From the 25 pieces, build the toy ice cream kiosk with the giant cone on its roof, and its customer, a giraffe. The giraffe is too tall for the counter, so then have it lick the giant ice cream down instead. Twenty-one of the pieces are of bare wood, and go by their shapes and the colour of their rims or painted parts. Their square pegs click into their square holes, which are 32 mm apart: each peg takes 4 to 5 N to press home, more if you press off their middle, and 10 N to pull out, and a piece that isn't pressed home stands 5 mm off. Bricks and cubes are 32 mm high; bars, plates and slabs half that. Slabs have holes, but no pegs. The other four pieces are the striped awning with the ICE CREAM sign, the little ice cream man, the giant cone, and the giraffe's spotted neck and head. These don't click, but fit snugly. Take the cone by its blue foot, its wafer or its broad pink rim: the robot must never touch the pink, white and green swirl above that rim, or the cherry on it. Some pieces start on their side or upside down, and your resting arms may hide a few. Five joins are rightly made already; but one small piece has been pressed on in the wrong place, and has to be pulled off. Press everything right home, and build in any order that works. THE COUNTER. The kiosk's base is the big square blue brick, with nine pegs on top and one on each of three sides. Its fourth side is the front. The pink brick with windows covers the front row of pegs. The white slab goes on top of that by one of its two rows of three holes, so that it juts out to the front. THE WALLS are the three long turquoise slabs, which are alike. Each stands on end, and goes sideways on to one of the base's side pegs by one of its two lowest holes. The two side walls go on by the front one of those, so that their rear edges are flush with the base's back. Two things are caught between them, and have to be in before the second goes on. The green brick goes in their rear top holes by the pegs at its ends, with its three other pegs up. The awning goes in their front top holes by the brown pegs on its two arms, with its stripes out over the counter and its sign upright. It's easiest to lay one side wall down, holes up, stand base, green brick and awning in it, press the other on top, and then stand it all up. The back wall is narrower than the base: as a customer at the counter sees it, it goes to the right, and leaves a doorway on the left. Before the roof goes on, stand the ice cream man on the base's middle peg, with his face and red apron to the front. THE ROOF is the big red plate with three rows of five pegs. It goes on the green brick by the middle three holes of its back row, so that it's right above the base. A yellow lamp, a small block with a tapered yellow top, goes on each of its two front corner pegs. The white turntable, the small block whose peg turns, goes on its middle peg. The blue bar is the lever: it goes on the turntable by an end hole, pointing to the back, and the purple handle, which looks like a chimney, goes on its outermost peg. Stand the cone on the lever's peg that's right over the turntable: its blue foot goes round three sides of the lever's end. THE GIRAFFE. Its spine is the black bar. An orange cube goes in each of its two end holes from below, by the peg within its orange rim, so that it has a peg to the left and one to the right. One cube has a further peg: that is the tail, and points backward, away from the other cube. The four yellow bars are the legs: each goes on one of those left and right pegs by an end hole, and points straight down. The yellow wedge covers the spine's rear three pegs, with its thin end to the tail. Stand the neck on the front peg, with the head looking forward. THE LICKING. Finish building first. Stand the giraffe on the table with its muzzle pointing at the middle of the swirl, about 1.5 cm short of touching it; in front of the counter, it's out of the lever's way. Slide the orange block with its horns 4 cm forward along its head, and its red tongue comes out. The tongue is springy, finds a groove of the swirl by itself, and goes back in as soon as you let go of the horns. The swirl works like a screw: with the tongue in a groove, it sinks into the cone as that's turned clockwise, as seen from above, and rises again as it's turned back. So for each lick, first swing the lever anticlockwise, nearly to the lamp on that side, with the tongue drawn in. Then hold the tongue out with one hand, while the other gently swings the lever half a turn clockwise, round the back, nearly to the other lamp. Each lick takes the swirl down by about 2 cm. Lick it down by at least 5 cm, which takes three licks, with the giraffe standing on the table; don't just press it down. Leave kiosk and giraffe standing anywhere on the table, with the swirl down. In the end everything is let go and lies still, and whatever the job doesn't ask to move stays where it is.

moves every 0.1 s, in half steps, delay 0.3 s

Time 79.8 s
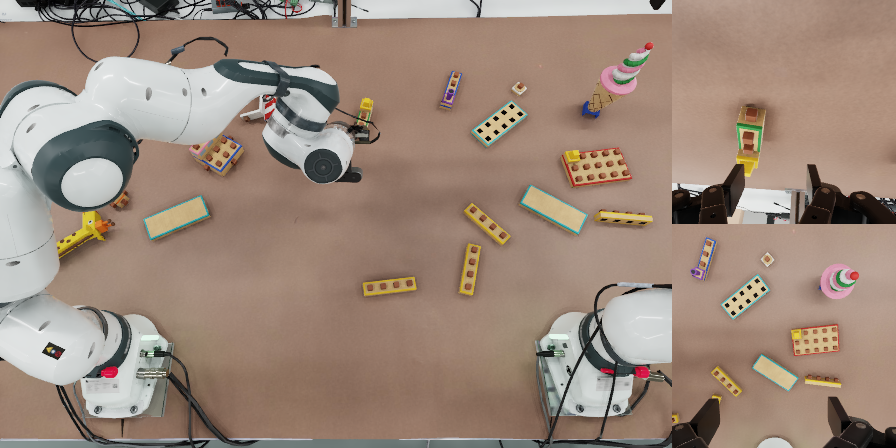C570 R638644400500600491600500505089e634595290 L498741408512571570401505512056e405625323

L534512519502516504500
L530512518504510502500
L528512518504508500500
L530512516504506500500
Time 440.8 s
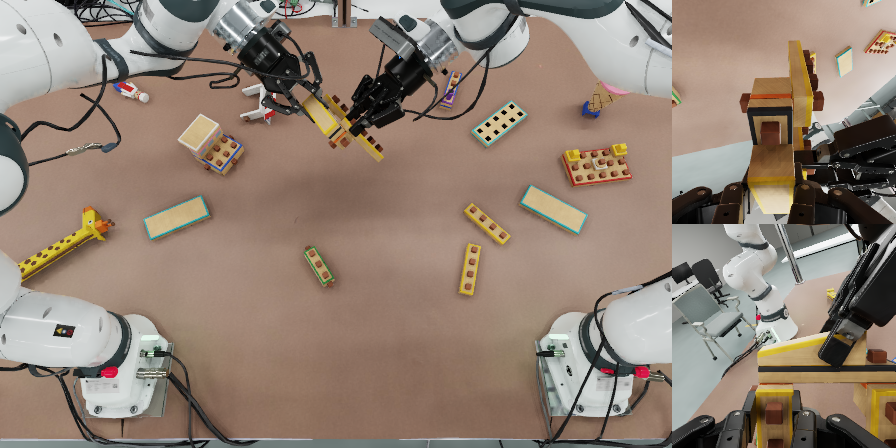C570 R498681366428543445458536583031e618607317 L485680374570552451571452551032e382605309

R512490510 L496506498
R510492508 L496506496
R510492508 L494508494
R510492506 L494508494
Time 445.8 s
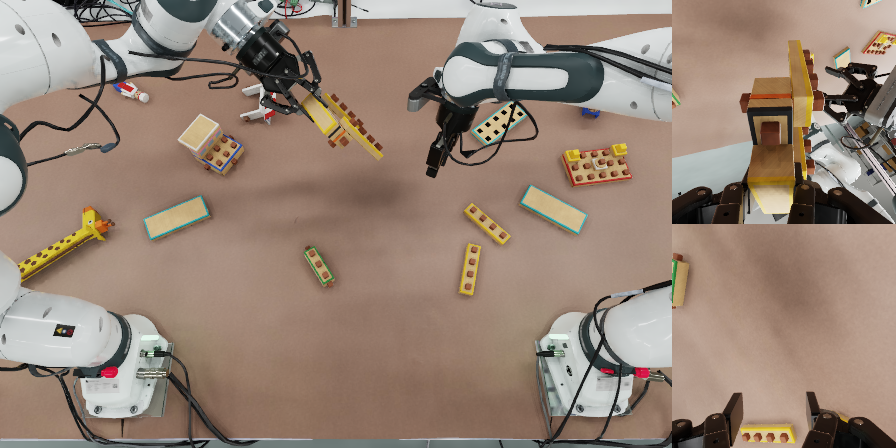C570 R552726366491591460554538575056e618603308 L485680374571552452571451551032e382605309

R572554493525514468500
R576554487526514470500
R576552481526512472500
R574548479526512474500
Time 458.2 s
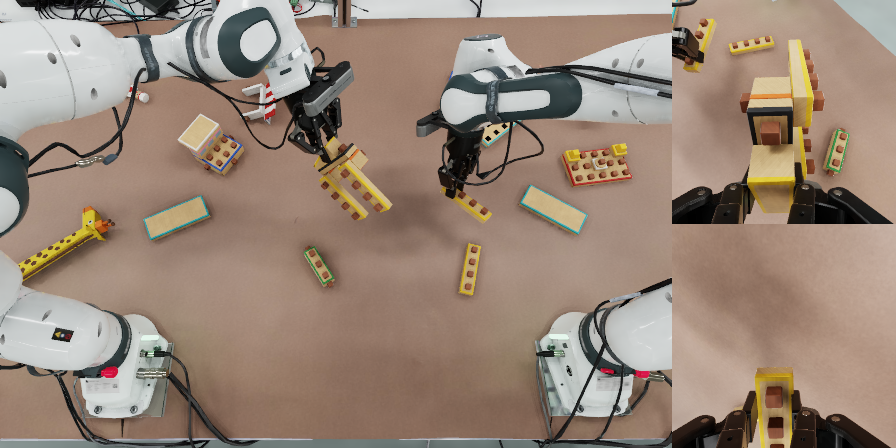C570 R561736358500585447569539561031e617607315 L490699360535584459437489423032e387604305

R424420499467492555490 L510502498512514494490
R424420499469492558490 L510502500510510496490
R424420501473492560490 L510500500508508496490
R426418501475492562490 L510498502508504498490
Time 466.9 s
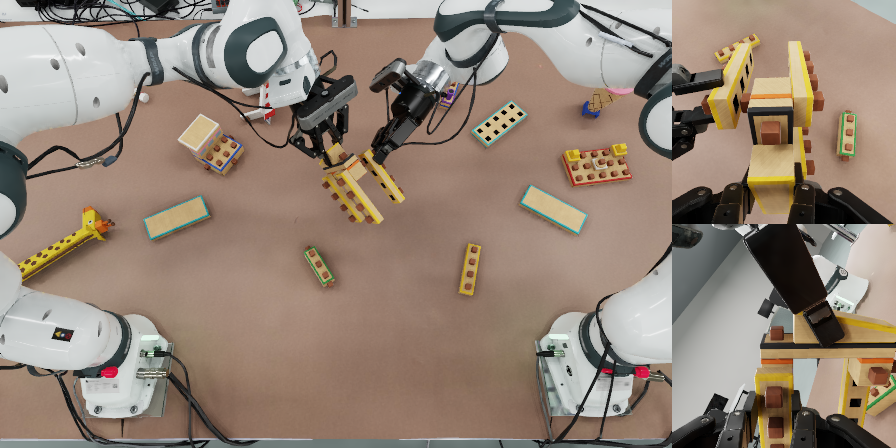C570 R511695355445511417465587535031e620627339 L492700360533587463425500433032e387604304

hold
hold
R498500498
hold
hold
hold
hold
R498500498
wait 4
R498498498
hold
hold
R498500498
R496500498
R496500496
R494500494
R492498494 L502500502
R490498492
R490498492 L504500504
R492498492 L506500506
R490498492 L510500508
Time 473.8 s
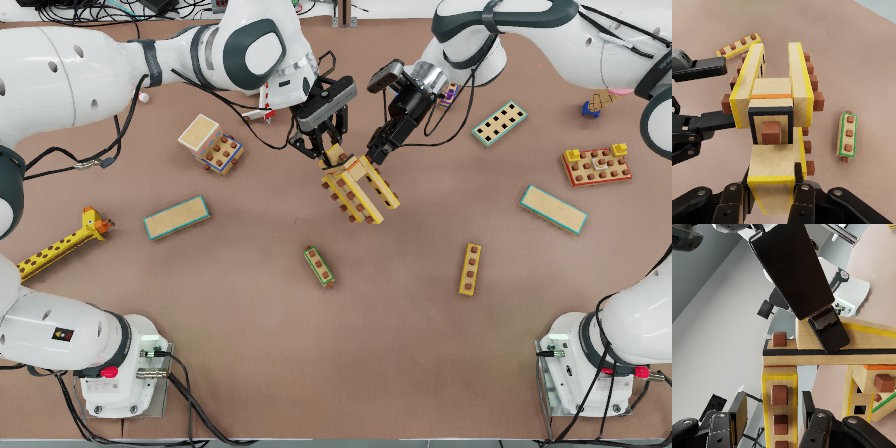C570 R510694354445511417464586535050e620626338 L491700359533587463426499432032e387603303

R494506488 L506490508
R494508488 L506490508
R494508488 L506490508
R494508488 L506490508
R496506492 L506490508
R498506494 L506492508
R502506502 L506492508
R508504510 L506496506
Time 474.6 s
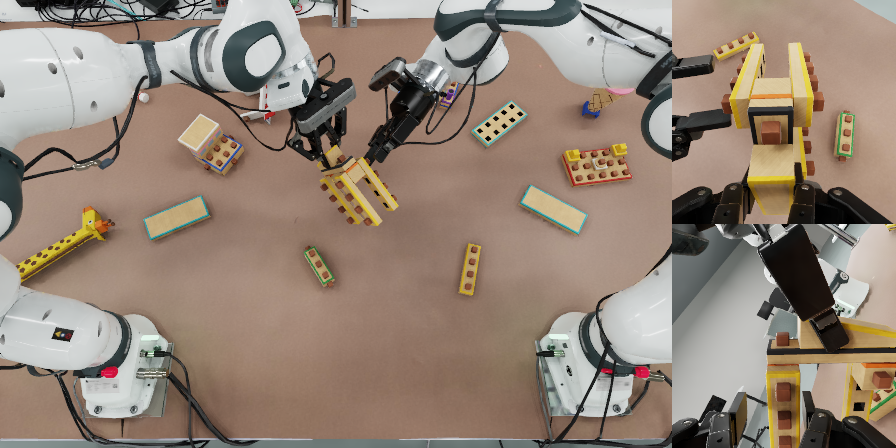C570 R510693355445511417464586535050e621626338 L491700359533587463427499432032e387603303

R518502524 L506498504
R525502536 L504500502
R534506531498500492500 L504500502
R538510519496500486500 L504500502
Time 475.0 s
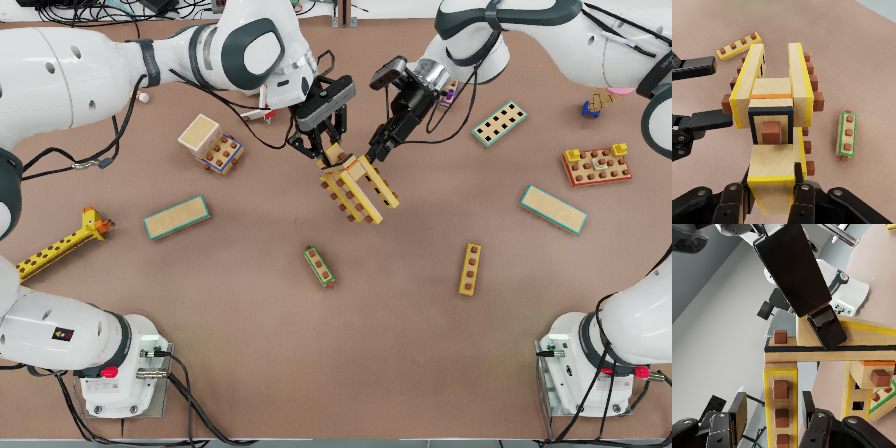C570 R511693356445511418464586536050e621626338 L491699360534587464427500432032e387603302

R534518501494502472506 L504500502
R530524488493504458506 L504500502
R530528476493506450506 L504500502
R535532469495508444500 L504500502
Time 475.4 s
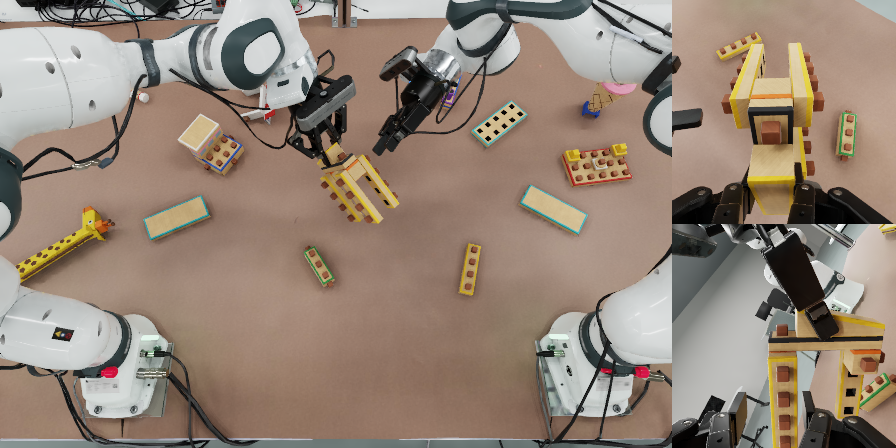C570 R517693361444512418467587535050e623626338 L491699360534587464427500432032e387603302

R539540463497510440500 L504502500
R541544461501512438500
R543548459501514438500
R543550459503514438500
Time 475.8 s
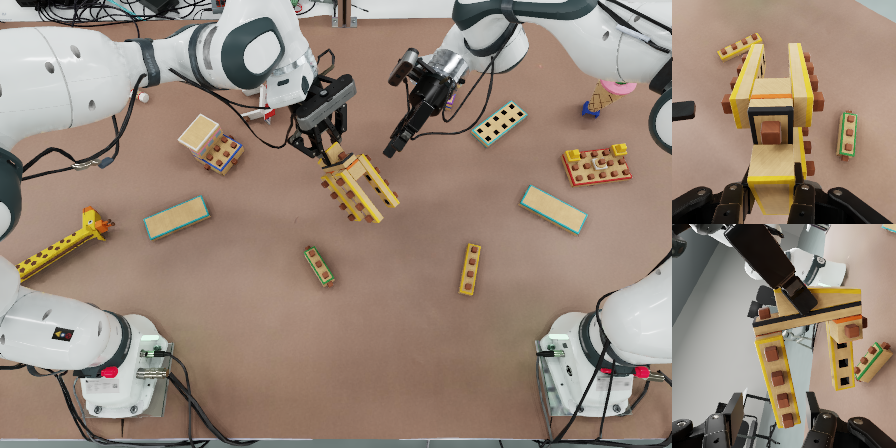C570 R522696360445519418487594530056e623623336 L491699360534587464427501432032e387603302

R545552459503516438500
R545552461503516440500
R545552461503518440500
R547552461505518440500
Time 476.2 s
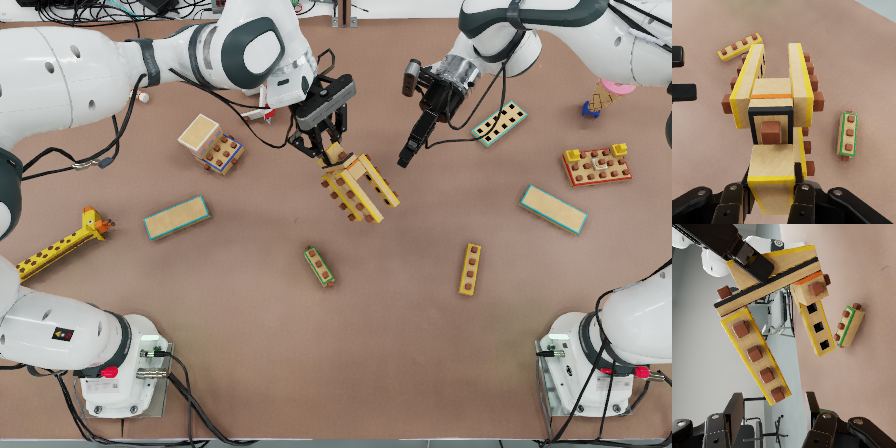C570 R528702357448532421515595528056e623616329 L491699360534587464427501432032e387603302

R549552463505520442500
R549550463507520442500
R549550465509520442500
R549550465509522442500
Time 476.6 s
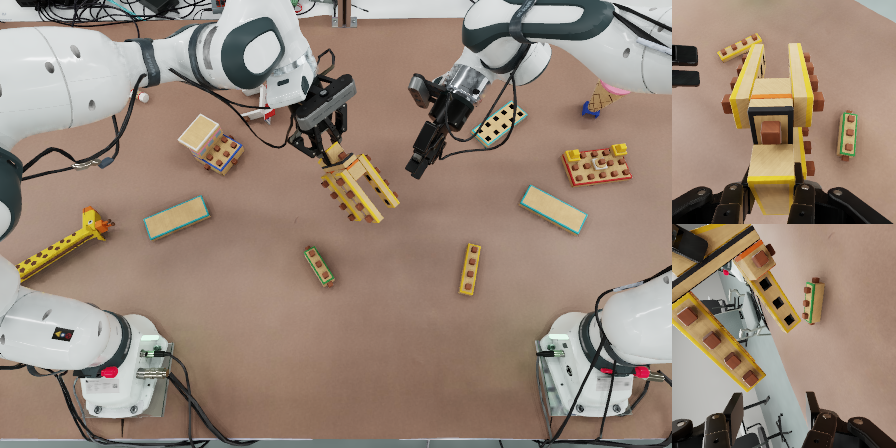C570 R534708353452544425541588525056e623610322 L491699360534587464426501432032e387603303

R547548469511522444500
R544548471511524444500
R542550477513524444500
R538550481513526446500
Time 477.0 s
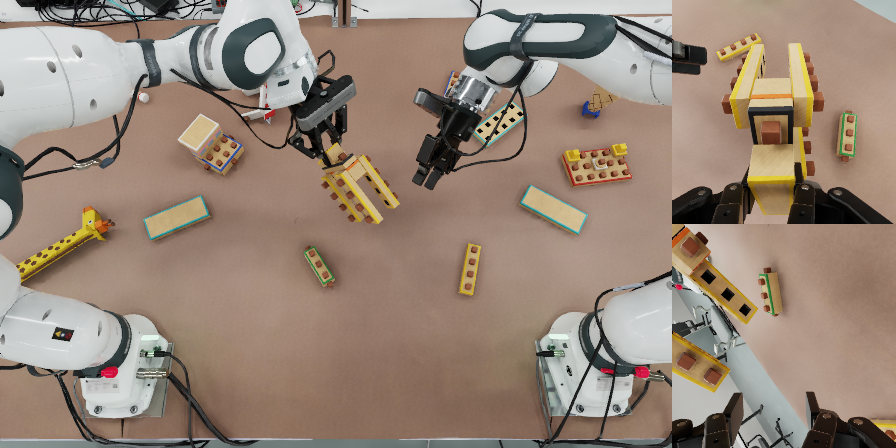C570 R540715350458557429564574521056e622606315 L491699360534587463426500432032e387603303

R536550485515526448500
R532550489517528448500
R532550491519528450500
R532550491519530452500
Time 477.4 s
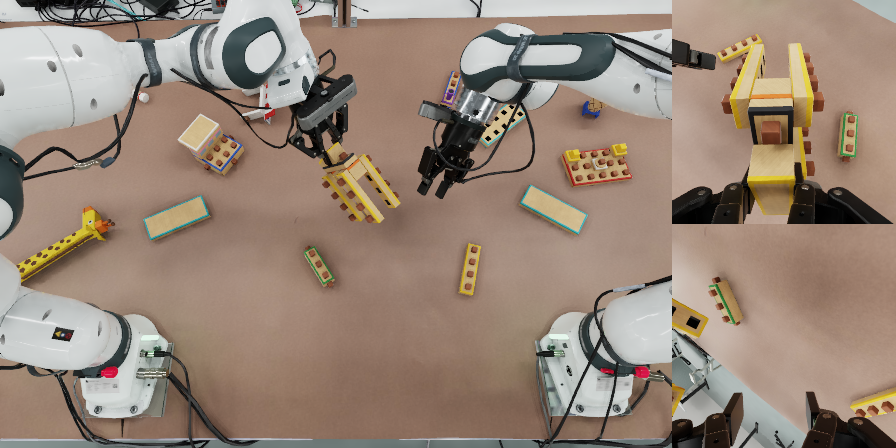C570 R545722348466569436582555515056e621603310 L492699360534587464426501432032e387603303

R536548489521530454500
R542548487523532454500
R552550481525532456500
R560550475527534458500
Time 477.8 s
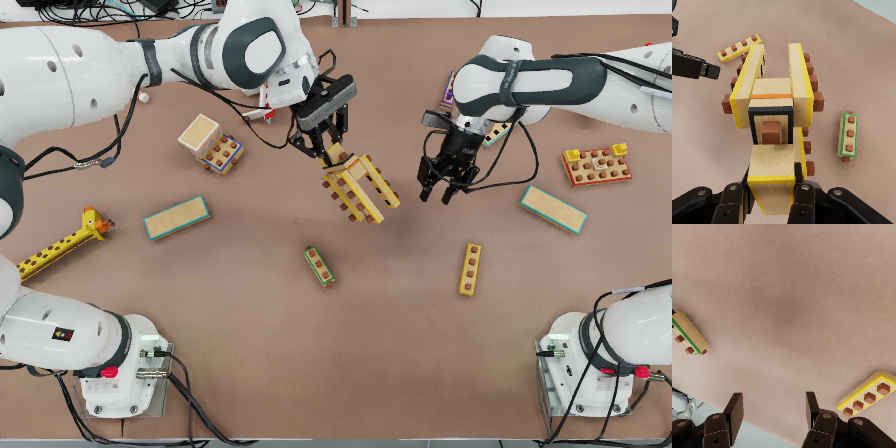C570 R549729348474579445594534505056e620602306 L492699360534587463426501432032e387603303

R573548465529534462500
R583546457531534464500
R569532461524526472500
R571528457524524476500
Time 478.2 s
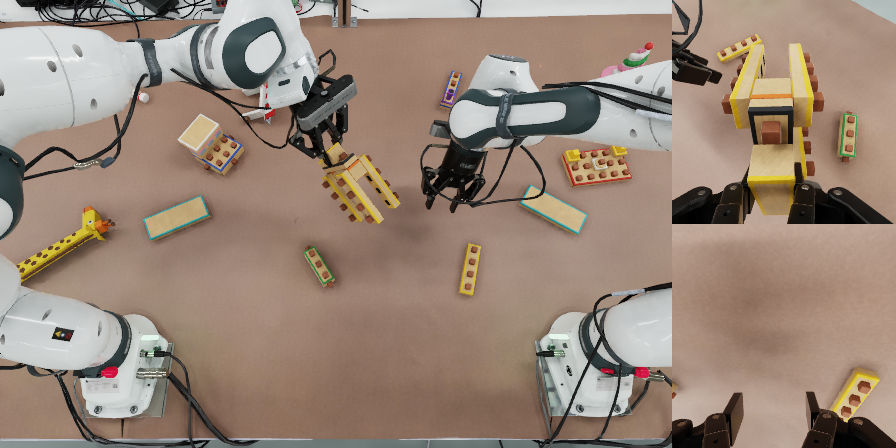C570 R555738346483588456599515492056e619600301 L492699360534587463426500432032e387603303

R569526455526524478500
R569526455526524480500
R565524451520516484500
R555516455516510490500
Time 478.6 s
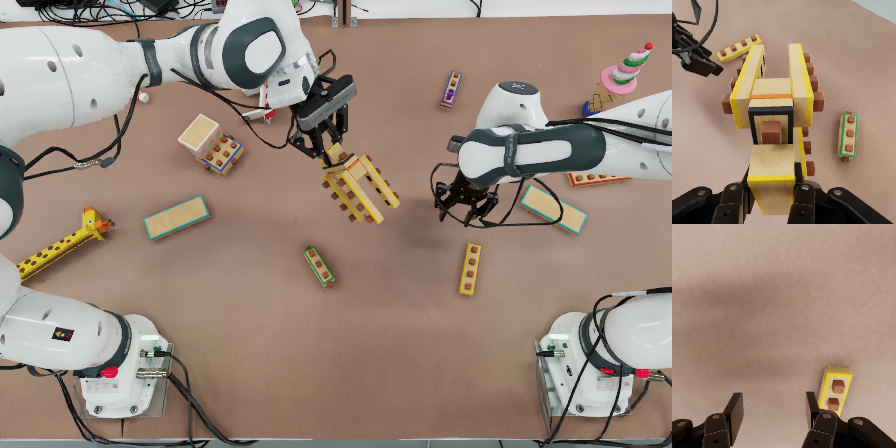C570 R564744340488593466598505480056e620597293 L492699360534587463426500432032e387603303

R545512463512506494500
R532508471510504496500
R522506472508504498500
R514504476508504500500
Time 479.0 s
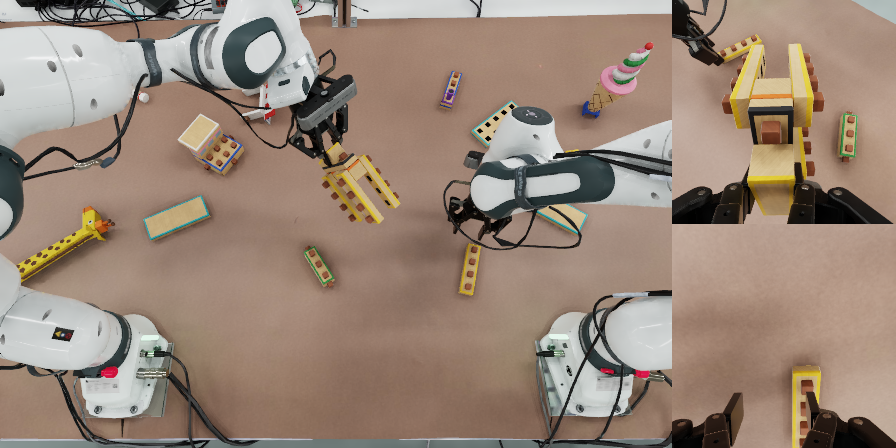C570 R573749334492596472597500475056e621596288 L492699360534587463426500432032e387603303

R510502478508502500500
R510502478508502502500
R508500482508500502500
R508500482508500502500
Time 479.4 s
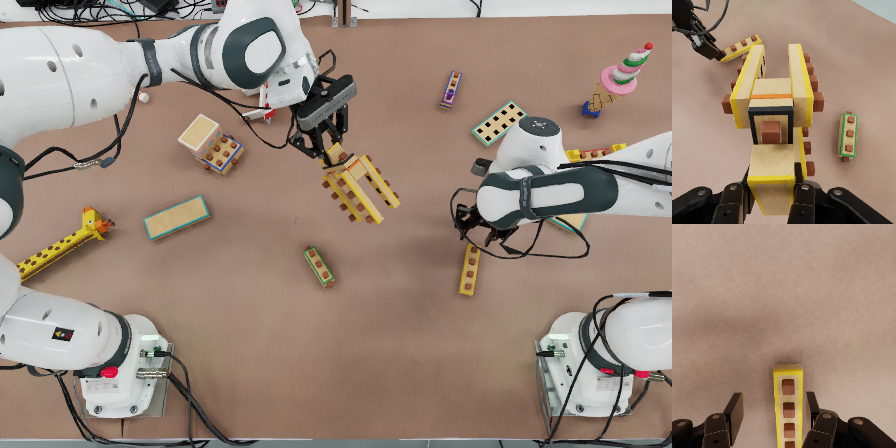C570 R576751332493596472596499473056e621596286 L492699360534587463426500432032e387603303

R510500484508500500500
R508498486508500500500
R504496488508500502500
R502494492508500502500
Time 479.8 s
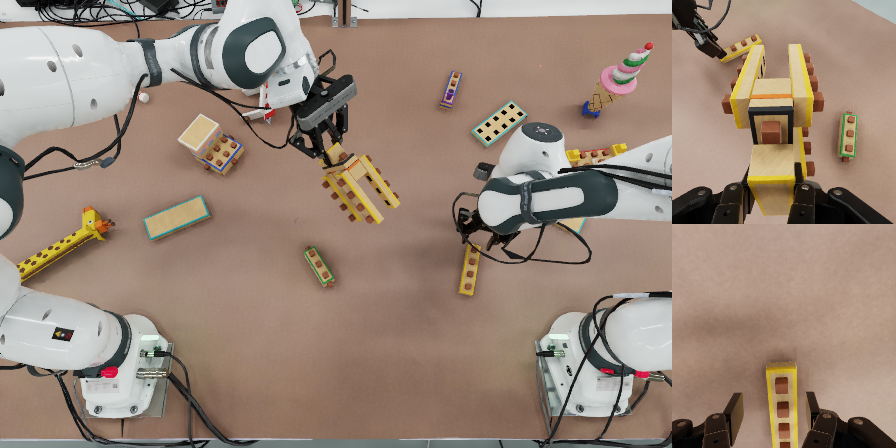C570 R577752330493596472596499473056e621596285 L492699360534587463426500432032e387603303

R502492492508498502500
R502492494508498502500
R502492494508498500500
R502492494508500500500
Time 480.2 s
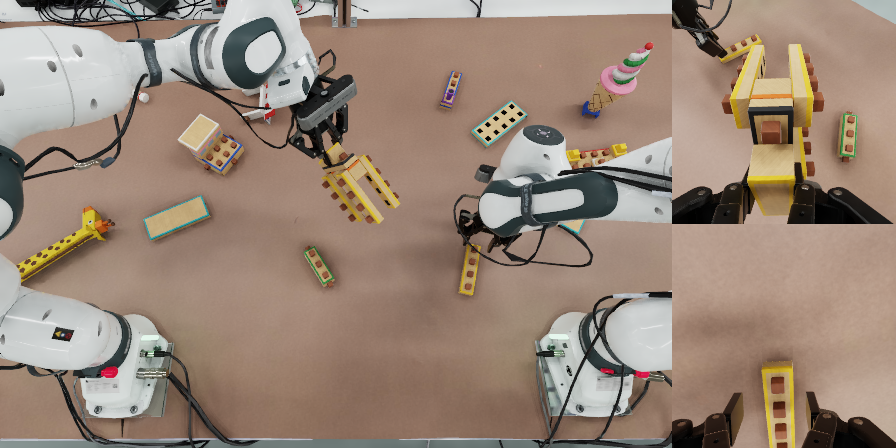C570 R578752329493596472596499473056e621596285 L492699360534587463426500432032e387603303

R502492494508500500500
R502492494508500500500
R502492492508500500500
R502492492506500500500
R502492492506500500500
R500494494
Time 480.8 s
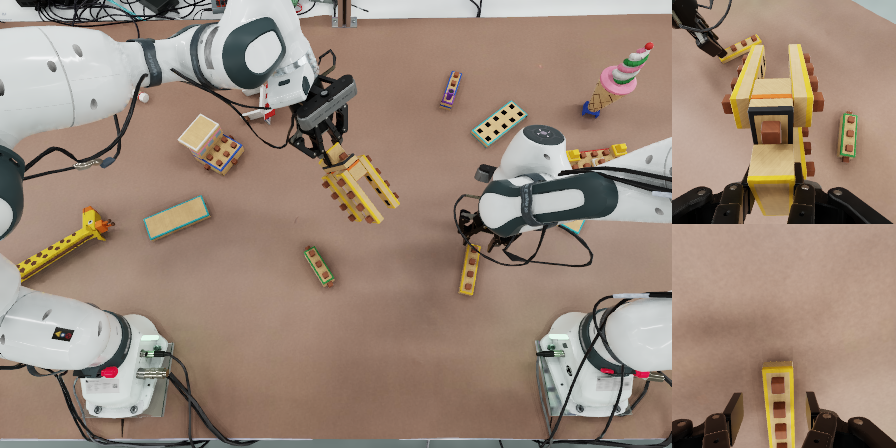C570 R578752329493596473596500473056e621596285 L492699360534587463426500432032e387603303

R500496494
R500496494
R500496494
R500496496
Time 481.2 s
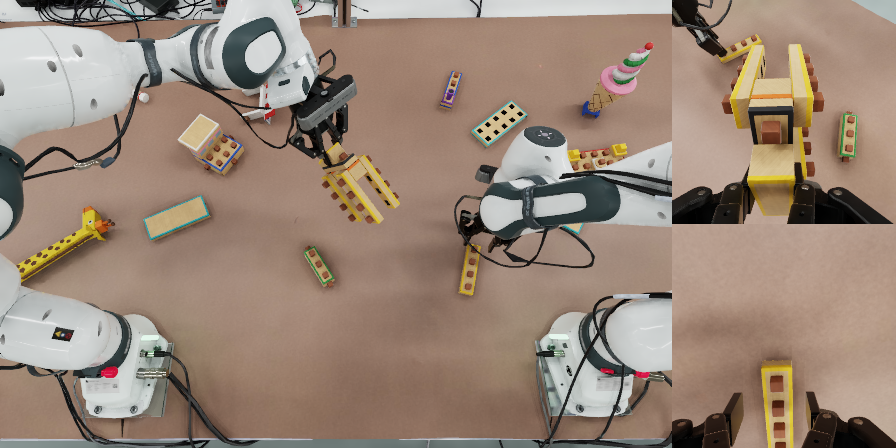C570 R578752329493596473596500474056e622595284 L492699360534587463426500432032e387603303

R500496496
R500496496
R500496496
R500496496
R500496496
R500496496
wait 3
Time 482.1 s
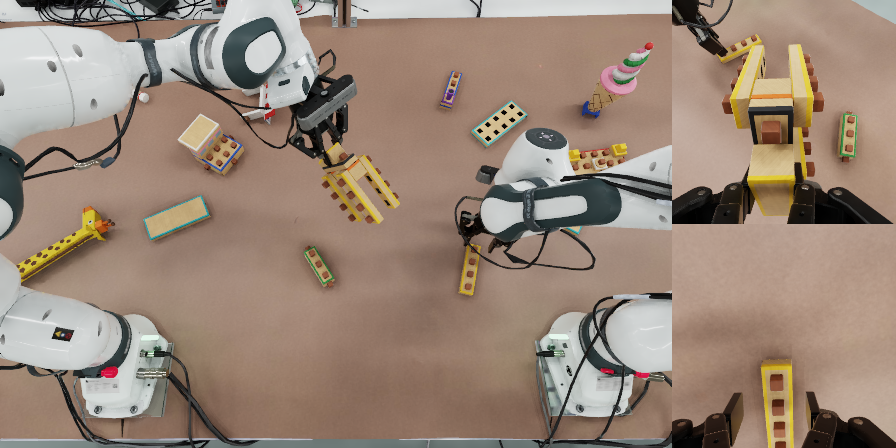C570 R578751328493597475596500473056e622595282 L492699360534587463426500432032e387603303

hold
hold
hold
R498514498
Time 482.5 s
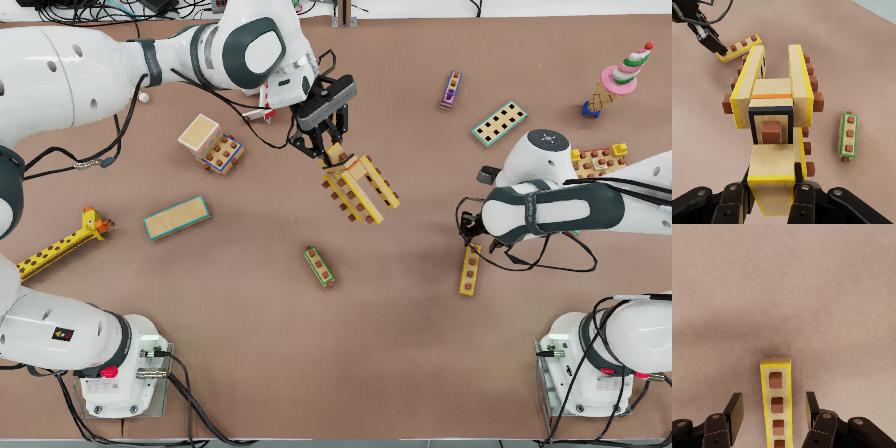C570 R578751328493597476596501473056e622595281 L492699360534587463426500432032e387603303

R496526496498498500500
R496538492
R494544488
R492546488
R490542490
R490538492
R490534492
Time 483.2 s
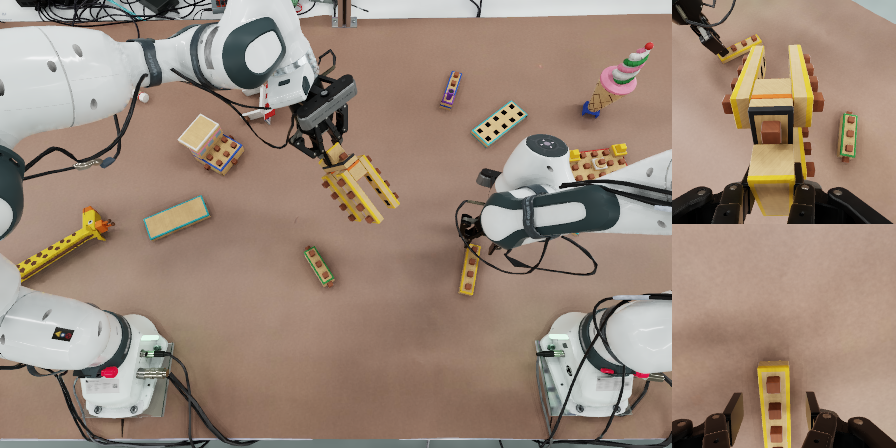C570 R578754328493597477596500474056e621595284 L492699360534587463426500432032e387603303

R490532494
R490530494
R490526494
R490522496
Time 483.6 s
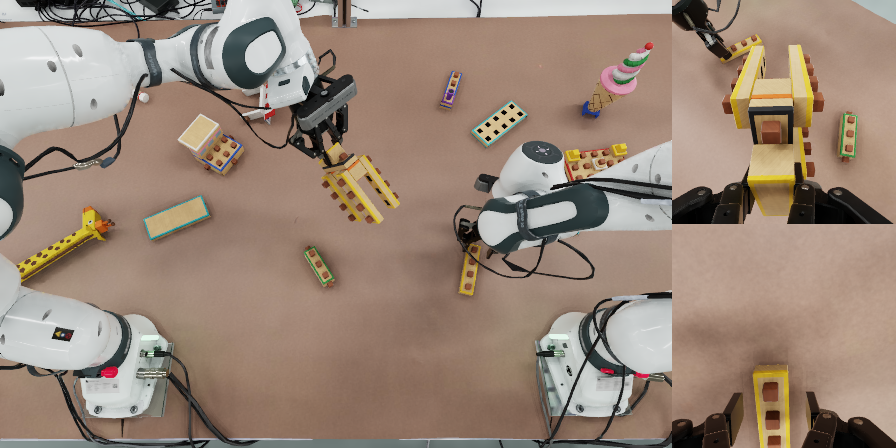C570 R578758327493597476596500474056e620596288 L492699360534587463426500432032e387603303

R490518496
R490514498
R490512498
R490512500
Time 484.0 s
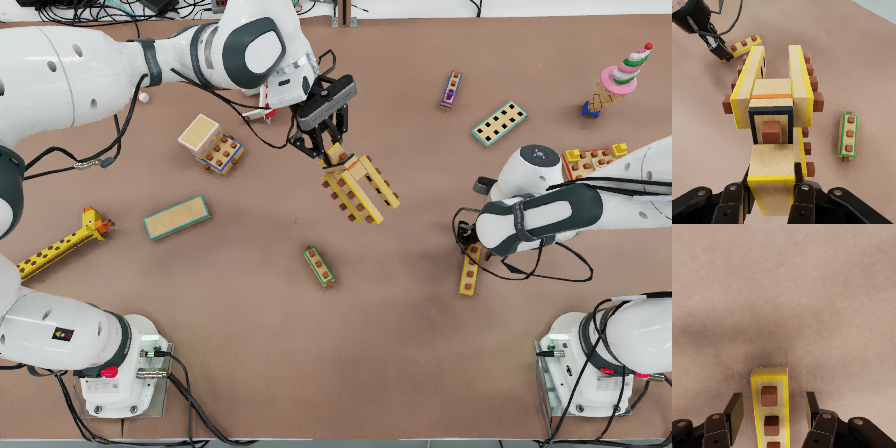C570 R578760326494597476596500473056e619597291 L492699360534587463426500432032e387603303

R490512500
R490512500
R490512500
R490512500
R490512500
R492510500498498502491
R494506500498498502491
R496502500500498502491
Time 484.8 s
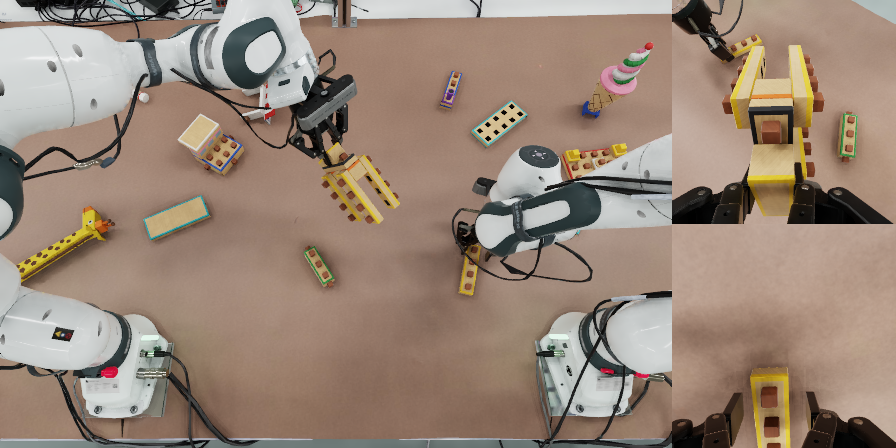C570 R578760326493597476596500474056e618597292 L492699360534587463426500432032e387603303

hold
hold
hold
hold
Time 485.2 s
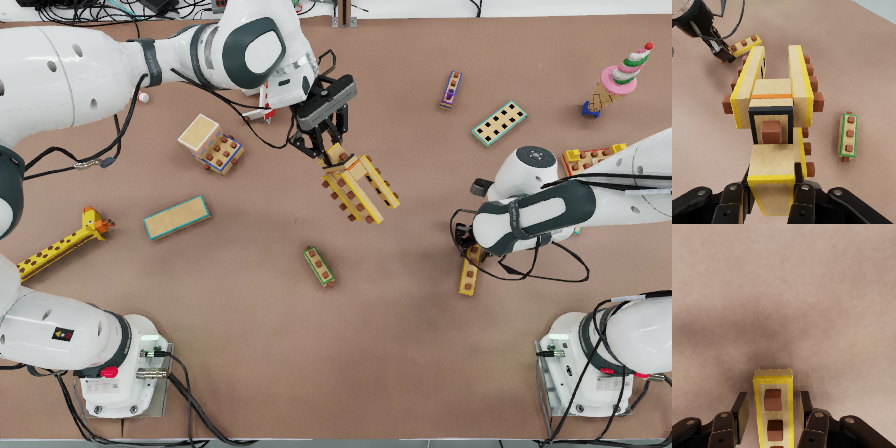C570 R577761326493597475596500474047e618598294 L492699360534587463426500432032e387603303

hold
hold
hold
R500498502500500500460
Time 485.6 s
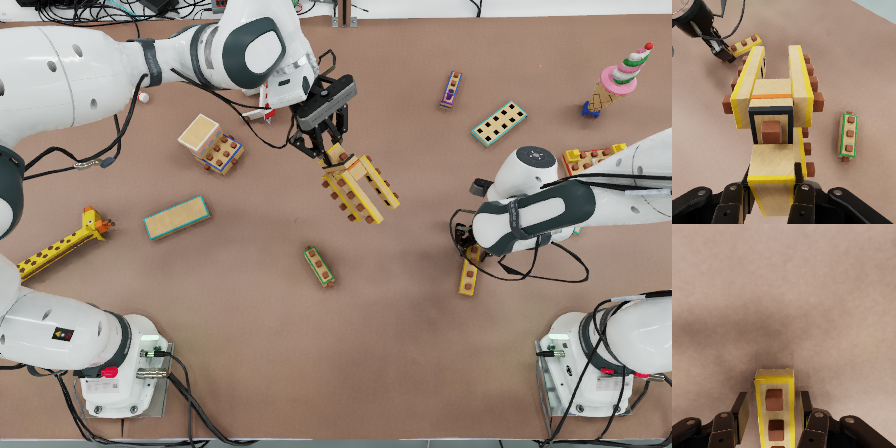C570 R577761326493597475597501474047e618598294 L492699360534587463426500432032e387603303

R502498502500500500460
R502498502500500500460
R502498500500500500470
R502498500500500500470
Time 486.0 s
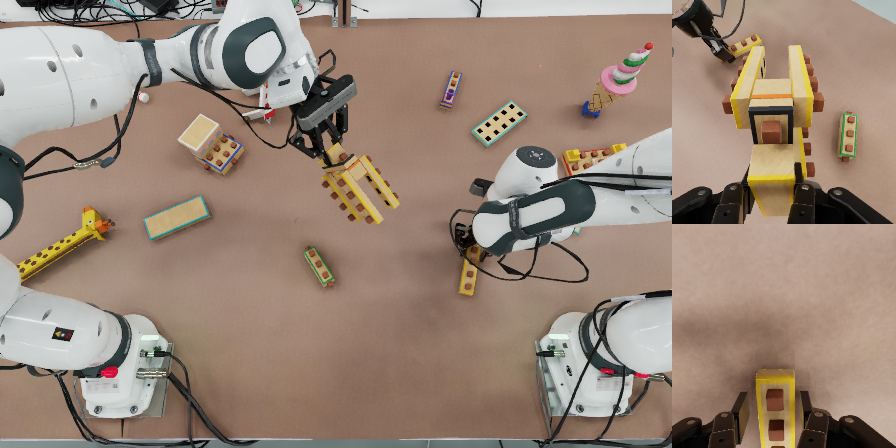C570 R577761326493597475597501475031e618598294 L492699360534587463426500432032e387603303

R502498500500500500470
R494490508
R488480516
R467470531
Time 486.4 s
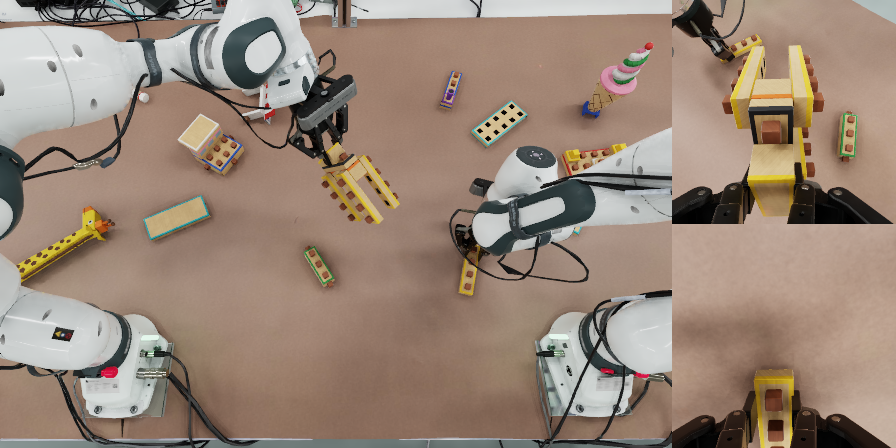C570 R577761326492597475597501475031e618598294 L492699360534587463426500432032e387603303

R453460543
R443454553494494500490
R439454557488490504490
R451462551486490504490
R461468547482482510490
